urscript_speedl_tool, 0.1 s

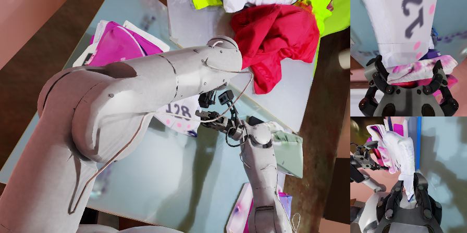R 522 706 136, -90 29 33, 27 96 -11, 21. L 345 635 190, 0 100 -1, -42 -1 -91, 121. Camera 807, 52 84 14, 85 -52 0

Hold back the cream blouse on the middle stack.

speedl(in_tool([-0.030, 0.106, -0.102, -0.23, 0.26, 0.06]), a=5) # right
rq_move(255) # right
speedl(in_tool([0.000, 0.000, 0.000, 0.00, 0.00, 0.00]), a=5) # left
rq_move(0) # left
